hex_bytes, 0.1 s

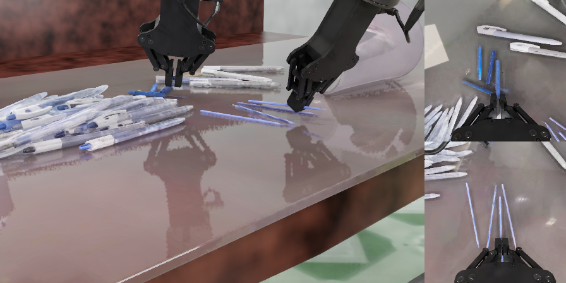R 91 142 594, -37 86 36, 71 0 71, 2. L -49 136 695, -12 91 40, 99 13 0, 4. Camera 160, 0 30 95, 100 1 0

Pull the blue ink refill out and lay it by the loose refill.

808809803800800800FFF7FC7FF809800800800FFF
